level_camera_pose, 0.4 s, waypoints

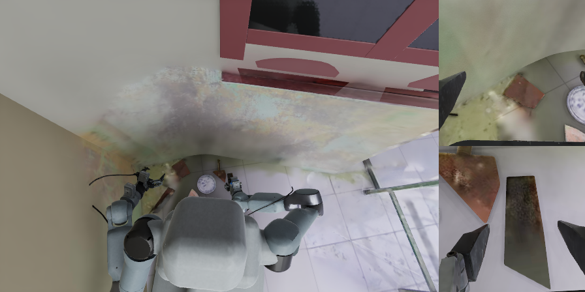R 96 1386 234, -9 87 49, 99 0 17, 67. L -333 1075 245, 27 61 74, 94 -2 -33, 101. Camera 1433, 1 94 34, 100 -1 0
R524846308491587549599500517067 L417769311527561574594498467101

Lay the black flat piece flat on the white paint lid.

R524856307492587549599500517067
